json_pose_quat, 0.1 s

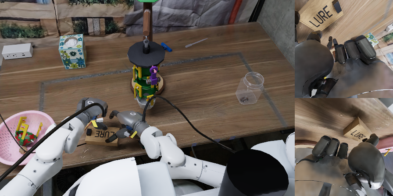R 401 201 58, 11 40 -91, -97 26 -1, 91, tips -94 -98 230, -96 -211 231, -35 -137 137, -14 -139 133, 0 -145 126. L 422 234 103, 15 2 -99, 99 -2 14, 38, tips -83 135 216, -81 182 217, -43 145 119, -22 148 117, -5 154 112. Camera -173 166 968, 61 -11 -78, -17 -99 0
{"right": {"position": [0.401, 0.201, 0.058], "rotation": [0.173, -0.596, 0.774, 0.128], "gripper": 0.091, "thumb": [-0.094, -0.098, 0.230], "index": [-0.096, -0.211, 0.231], "middle": [-0.035, -0.137, 0.137], "ring": [-0.014, -0.139, 0.133], "little": [0.000, -0.145, 0.126]}, "left": {"position": [0.422, 0.234, 0.103], "rotation": [0.045, 0.711, 0.699, 0.058], "gripper": 0.038, "thumb": [-0.083, 0.135, 0.216], "index": [-0.081, 0.182, 0.217], "middle": [-0.043, 0.145, 0.119], "ring": [-0.022, 0.148, 0.117], "little": [-0.005, 0.154, 0.112]}}

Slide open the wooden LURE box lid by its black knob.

{"right": {"position": [0.401, 0.202, 0.058], "gripper": 0.094, "index": [-0.095, -0.211, 0.231]}, "left": {"position": [0.426, 0.254, 0.095], "rotation": [-0.014, 0.739, 0.666, 0.097], "gripper": 0.041, "ring": [-0.022, 0.148, 0.118]}}
